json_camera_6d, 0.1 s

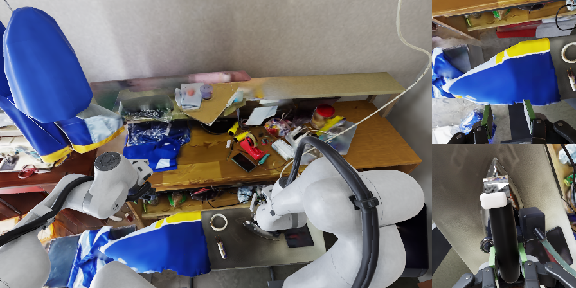R 271 372 1078, 2 67 74, 25 -72 64, 32. L -295 229 903, 1 53 85, 100 -6 3, 48. Camera 1079, -1 -67 -75
{"right": {"position": [0.271, 0.372, 1.078], "rotation": [-0.968, -0.176, 0.178, 0.250, -0.723, 0.644], "gripper": 0.032}, "left": {"position": [-0.295, 0.229, 0.903], "rotation": [-0.071, -0.843, 0.533, 0.997, -0.064, 0.031], "gripper": 0.048}}

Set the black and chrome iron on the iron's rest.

{"right": {"position": [0.297, 0.373, 1.077], "rotation": [-0.986, -0.112, 0.121, 0.164, -0.736, 0.657], "gripper": 0.000}, "left": {"position": [-0.295, 0.229, 0.903], "rotation": [-0.070, -0.843, 0.533, 0.998, -0.063, 0.032], "gripper": 0.048}}
